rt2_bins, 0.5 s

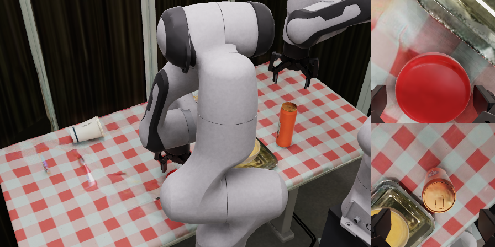R 375 -233 240, 0 -1 -100, -71 -70 1, 85. L 377 160 30, -2 0 -100, -80 -60 2, 85. Camera -538 626 1059, 69 -37 -63, -47 -88 0

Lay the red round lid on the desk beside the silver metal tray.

0 128 128 128 128 128 128 1 128 118 184 128 128 128 0
